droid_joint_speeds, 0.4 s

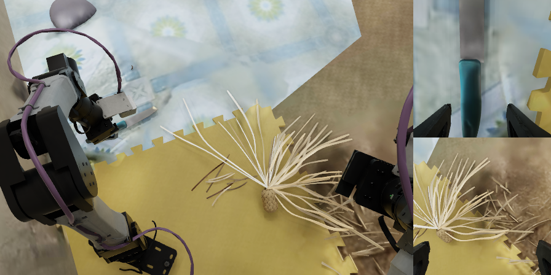R joints -14 74 91 -80 -6 -12, 270 -206 303, 46 -1 -89, 0 -100 1, 90. L joints 44 102 61 -49 10 81, 233 352 37, 12 -12 -99, -59 -81 3, 49. Camera 63 3 805, 30 14 -94, 41 -91 0

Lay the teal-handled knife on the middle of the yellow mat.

[0.00, 0.00, 0.00, 0.00, 0.00, 0.00, 0.00, 0.01, 0.04, -0.06, 0.10, 0.00, 0.01, 0.46]
